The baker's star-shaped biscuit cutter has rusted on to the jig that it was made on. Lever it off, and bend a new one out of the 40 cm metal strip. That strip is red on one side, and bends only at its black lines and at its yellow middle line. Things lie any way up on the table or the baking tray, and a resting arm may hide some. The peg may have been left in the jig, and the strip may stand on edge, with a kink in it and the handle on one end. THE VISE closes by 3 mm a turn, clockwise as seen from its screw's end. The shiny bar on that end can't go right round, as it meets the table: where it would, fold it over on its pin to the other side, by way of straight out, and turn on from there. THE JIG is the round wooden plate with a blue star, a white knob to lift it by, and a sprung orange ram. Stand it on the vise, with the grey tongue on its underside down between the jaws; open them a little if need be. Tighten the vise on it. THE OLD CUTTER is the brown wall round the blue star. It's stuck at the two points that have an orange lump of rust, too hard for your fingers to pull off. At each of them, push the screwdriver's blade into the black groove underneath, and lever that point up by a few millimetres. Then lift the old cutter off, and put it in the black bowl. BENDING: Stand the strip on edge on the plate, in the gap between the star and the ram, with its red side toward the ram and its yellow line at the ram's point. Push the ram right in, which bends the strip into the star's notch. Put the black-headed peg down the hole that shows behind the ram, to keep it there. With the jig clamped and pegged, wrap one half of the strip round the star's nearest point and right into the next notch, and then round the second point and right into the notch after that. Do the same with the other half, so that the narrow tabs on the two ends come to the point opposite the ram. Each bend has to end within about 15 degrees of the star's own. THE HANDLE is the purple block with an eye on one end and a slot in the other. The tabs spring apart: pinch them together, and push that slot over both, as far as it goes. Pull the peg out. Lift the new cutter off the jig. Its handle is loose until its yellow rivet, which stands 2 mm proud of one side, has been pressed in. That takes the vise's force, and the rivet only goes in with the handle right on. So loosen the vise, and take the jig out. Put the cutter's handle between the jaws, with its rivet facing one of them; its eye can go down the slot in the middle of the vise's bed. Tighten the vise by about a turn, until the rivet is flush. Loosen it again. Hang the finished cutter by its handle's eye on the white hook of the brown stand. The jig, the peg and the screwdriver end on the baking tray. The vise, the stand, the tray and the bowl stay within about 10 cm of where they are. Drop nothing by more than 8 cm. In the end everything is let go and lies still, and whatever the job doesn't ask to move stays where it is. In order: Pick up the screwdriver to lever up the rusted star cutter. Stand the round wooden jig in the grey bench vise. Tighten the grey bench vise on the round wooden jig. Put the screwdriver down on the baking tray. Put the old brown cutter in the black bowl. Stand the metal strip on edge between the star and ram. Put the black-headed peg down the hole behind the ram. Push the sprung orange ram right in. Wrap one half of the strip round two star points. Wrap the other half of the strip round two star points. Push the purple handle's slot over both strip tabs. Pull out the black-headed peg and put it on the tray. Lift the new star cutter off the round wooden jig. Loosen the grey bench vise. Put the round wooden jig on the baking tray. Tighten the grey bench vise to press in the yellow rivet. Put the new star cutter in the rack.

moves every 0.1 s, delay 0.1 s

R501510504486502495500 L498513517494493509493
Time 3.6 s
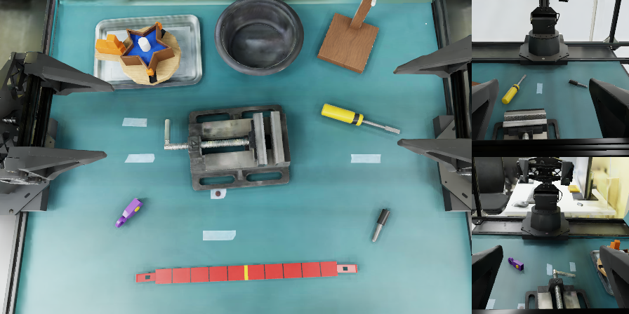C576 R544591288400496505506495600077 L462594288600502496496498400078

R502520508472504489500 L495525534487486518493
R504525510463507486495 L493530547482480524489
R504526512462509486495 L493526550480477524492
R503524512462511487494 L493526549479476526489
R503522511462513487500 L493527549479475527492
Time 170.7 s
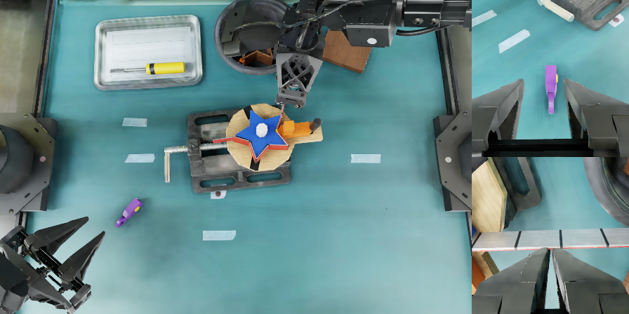C576 R523646322499600500523500597000 L438645260556547569577501436034

R464502488
R465502480
R469502474
R473502470
R480502467
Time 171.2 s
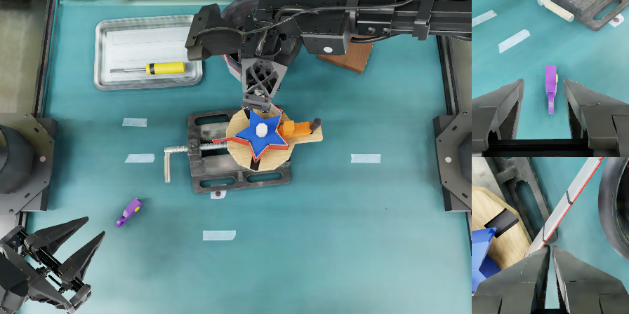C576 R510646318499600500525500597000 L438645260556547569577501436034

R485502466
R489502474500497500500
R493502483
R495502489
R495502490
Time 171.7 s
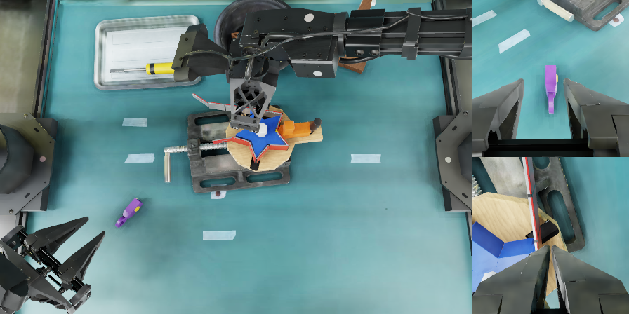C576 R506646312499600501524499597000 L438645260556547569577501436034

R497495497499498500514
R499489504499498500506
R502479502498498500513
R502469499497499501509
R503470497495499503522
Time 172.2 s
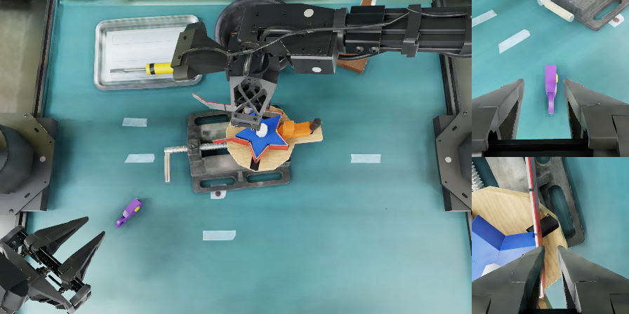C576 R507644311501600499523501597012 L438645260556547569577501436034

R503476495493499504516
R504484495492500504524
R506490494491501504517
R508493493490501503525
R508495492490501503517
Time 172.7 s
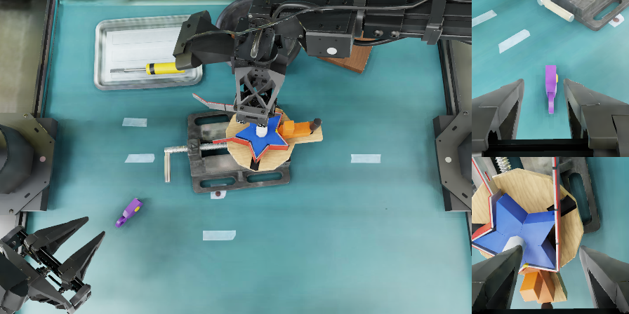C576 R509638308497599488522512597049 L438645260556547569577501436034

R507495492490500503524
R507496492490500504517
R505496496493500503509
R503496499497500502500
R502496501
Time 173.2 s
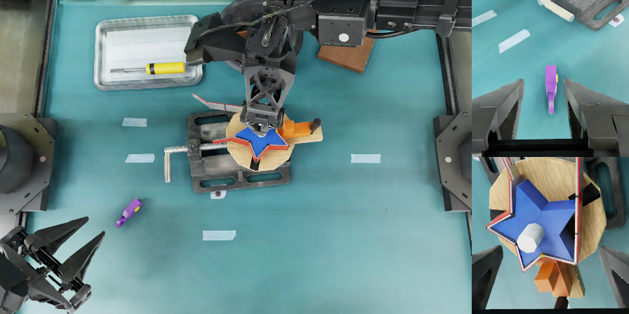C576 R511638304494597476522525594077 L438645260556547569577501436034

R502496501
R501495502
R501495502
R501497502
R501499501
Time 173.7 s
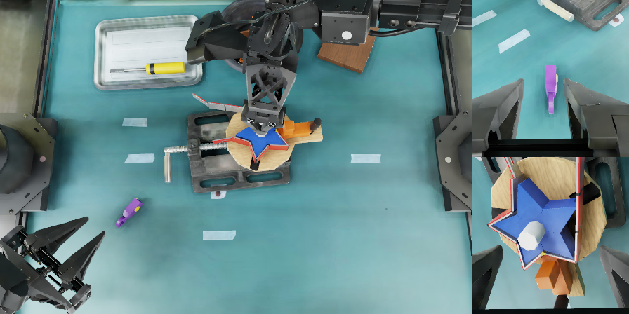C576 R511637304493597475521525594077 L438645260556547569577501436034

R501500500
hold
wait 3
R499506499
R499512497
R499517495
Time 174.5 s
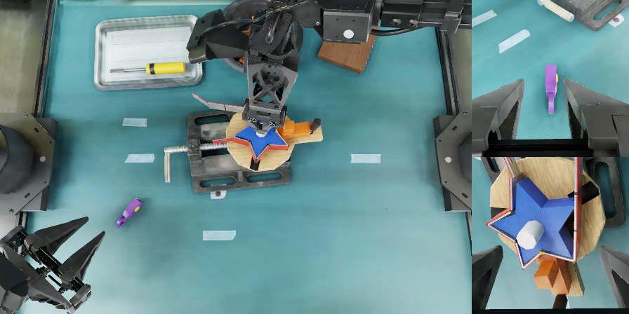C576 R511637304493597475521526594077 L438645260556547569577501436034

R499520493
R499522493
R499524491
R500519492
R500514492
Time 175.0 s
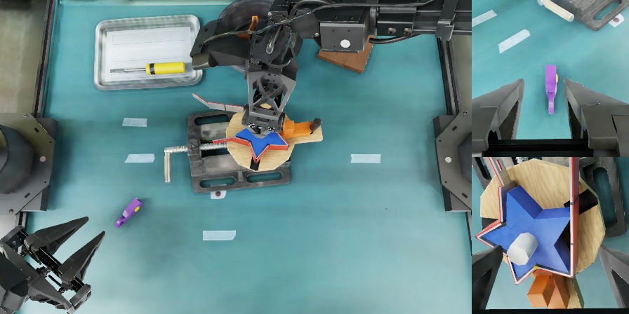C576 R511643304491597476522525594077 L438645260556547569577501436034

R500510493499499498489
R500510493499499498489
R500510492499499498483
R500510493499499498488
R500510493499499498486
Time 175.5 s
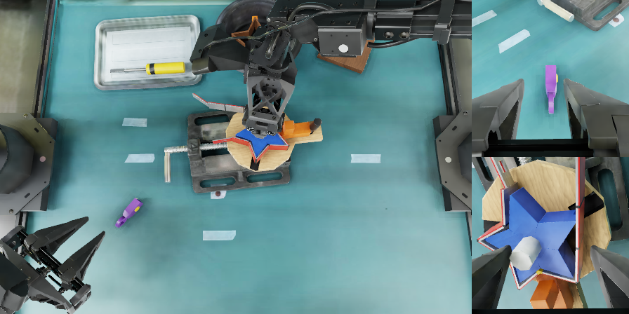C576 R510644302491596475522526594057 L438645260556547569577501436034

R501511495500499497491
R500511495500499497486
R500512494500499497486
R500512494500499497481
R501512495500499497486
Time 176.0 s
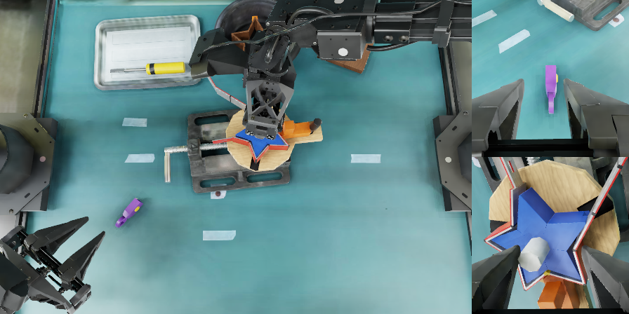C576 R510644301490596474521527594046 L438645260556547569577501436034

R501512497500500497490
R501513497500500497490
R501513497500500497490
R501512497
R501513497
R501513497500500497490
R501512497
R501512497
R501513497500500497490
R501513497500500497490
R501513498500500497490
R501513497500500497490
R501512497
R501510498500500497514
R502509499500500497500
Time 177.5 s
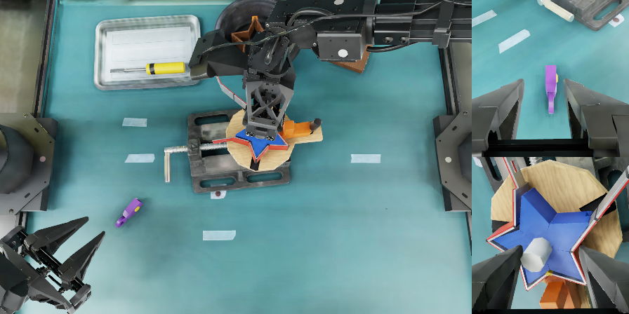C576 R510644301491596474521527594045 L438645260556547569577501436034

R502506499500500497511
R502503500
R501490503
R501477506
R497473512502493501495
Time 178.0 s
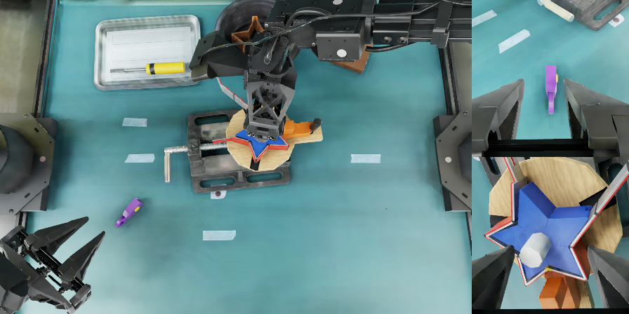C576 R511643301494596474521527594058 L438645260556547569577501436034

R493473517504486503495
R488484521506474503484
R484493522508465504487
R483503523509461503480
R482506524509460503486
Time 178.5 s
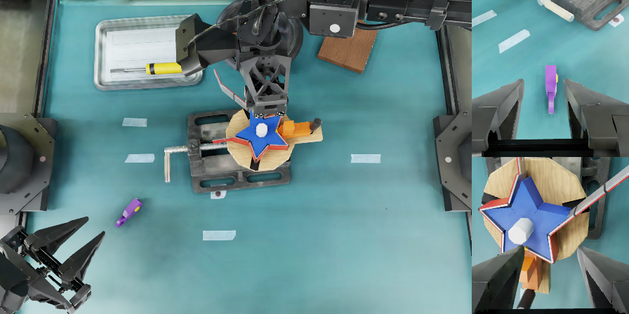C576 R508634309497598480485519597038 L438645260556547569577501436034

R482507524509460502480
R482507524509460502487
R482507524509461503484
R482506523509461503490
R485512517507472502490
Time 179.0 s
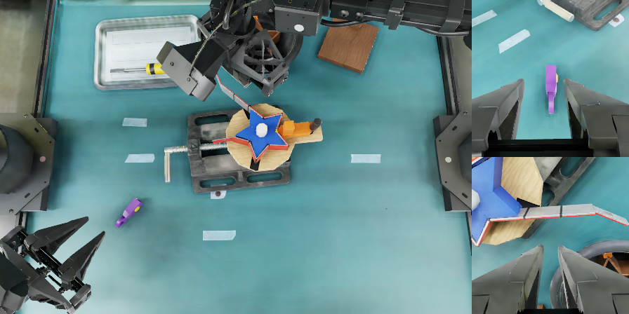C576 R501636319500600493427505568007 L438645260556547569577501436034

R490519512505483501500
R494515507503493500500
R496510503
R499508501
R499506500
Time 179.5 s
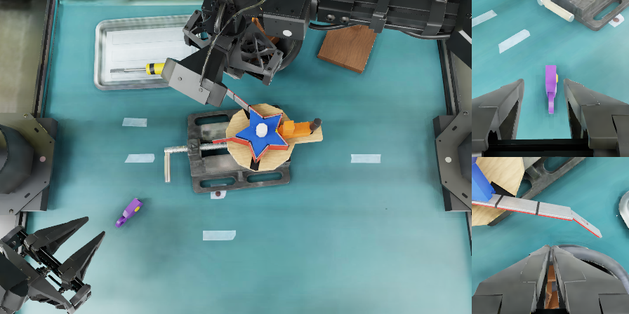C576 R498639323499600499414500552000 L438645260556547569577501436034

R499506500
R499506500
R499503500
hold
hold
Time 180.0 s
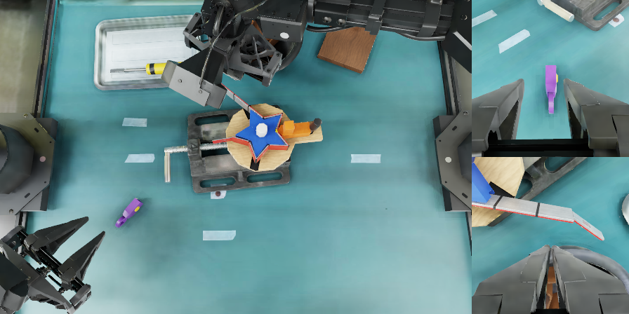C576 R498640324500600499414501552000 L438645260556547569577501436034

hold
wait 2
R499509499
R498519498
R495521491
R493519486
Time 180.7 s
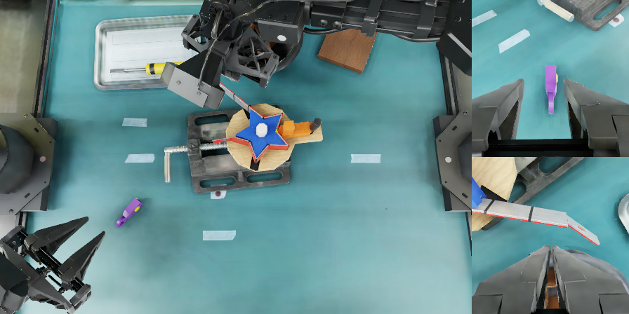C576 R497643324499600499415499552000 L438645260556547569577501436034

R489512475
R485506468
R486501464
R489500461
R497501459
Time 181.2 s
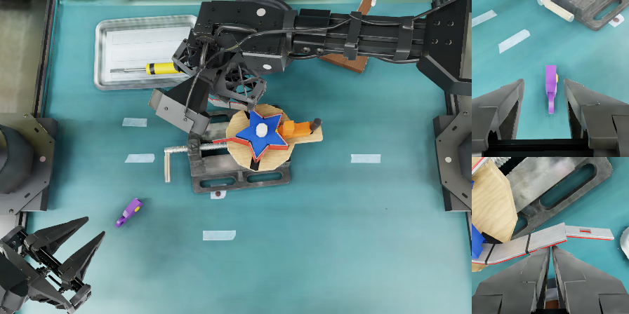C576 R492647315500600499415500553000 L438645260556547569577501436034

R502500459
R512500464
R519496469
R515495480
R509496487
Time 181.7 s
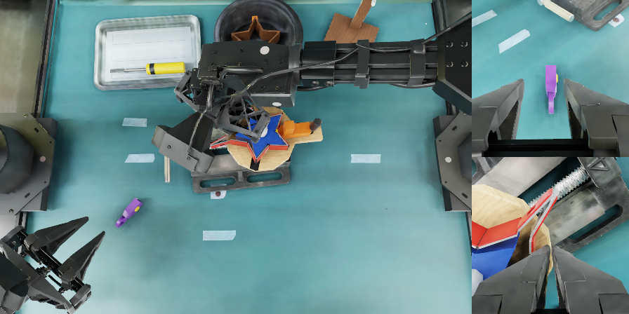C576 R494648303500600499415500552000 L438645260556547569577501436034

R505497490
R504497491
R501488495499499500514
R496478500499499500507
R498472502498499499514
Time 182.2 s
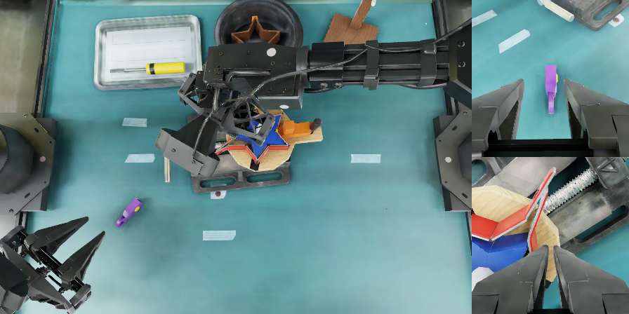C576 R495646302500600499415501552005 L438645260556547569577501436034

R500469503498499498510
R504476505498499497522
R507482505497500496516
R508489506496500495524
R509492508495501494516
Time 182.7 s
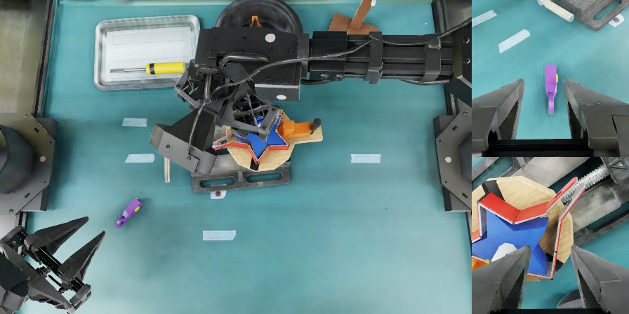C576 R498638300508600495414509550035 L438645260556547569577501436034

R509495509495501494524
R509499508495501493516
R510502507495501492524
R510502506495501492516
R506503507497501495509
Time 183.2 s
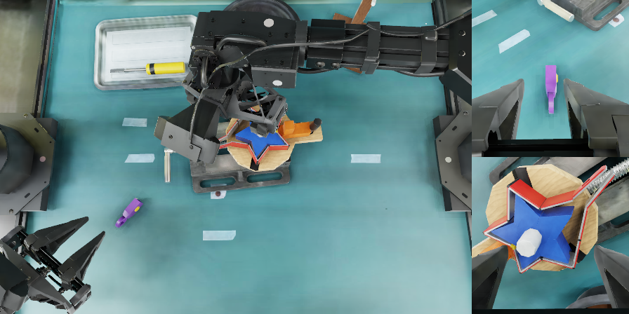C576 R503636300518598487416522549072 L438645260556547569577501436034

R501502507498501498500
R498502507
R498503507
R498503508
R498503508
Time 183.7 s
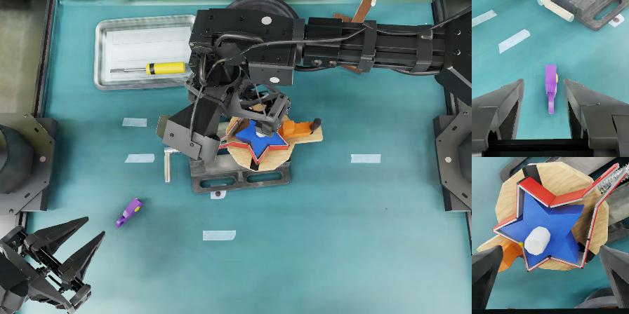C576 R504636300521597485417526549077 L438645260556547569577501436034

R499502507
R500501503
hold
hold
hold
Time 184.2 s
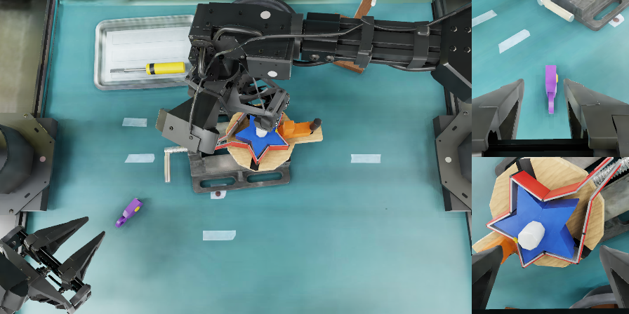C576 R504637302521597485417526549077 L438645260556547569577501436034

R501506499
R503512499
R505517498
R507520497
R507519497
R507518497501499499500
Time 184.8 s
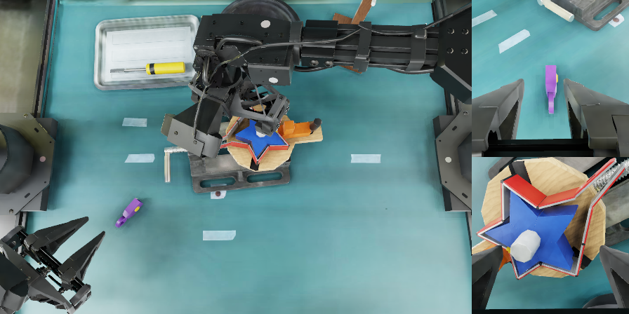C576 R505642302521597485417526549077 L438645260556547569577501436034

R505511497
R504505497
R503503497500500499490
R505503497500500499490
R505503497500500499483
